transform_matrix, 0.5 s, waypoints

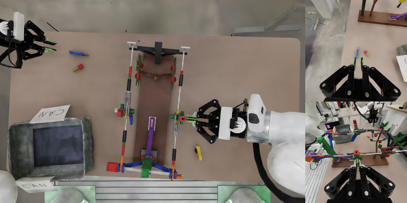R 416 -109 206, 9 86 -50, 100 -9 3, 10. L 677 376 110, -7 -67 -74, -100 4 6, 22. Camera 455 -8 852, 2 2 -100, -1 -100 -2
right matrix: 0.023 0.995 0.093 0.416 0.496 -0.092 0.863 -0.109 0.868 0.026 -0.496 0.206; gripper: 0.010
left matrix: 0.013 -0.997 -0.074 0.677 -0.744 0.040 -0.667 0.376 0.669 0.064 -0.741 0.110; gripper: 0.022

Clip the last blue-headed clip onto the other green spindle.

right matrix: 0.023 0.996 0.091 0.416 0.496 -0.091 0.864 -0.109 0.868 0.025 -0.496 0.206; gripper: 0.000
left matrix: -0.118 -0.985 -0.127 0.690 -0.697 0.173 -0.696 0.386 0.708 0.007 -0.706 0.054; gripper: 0.023
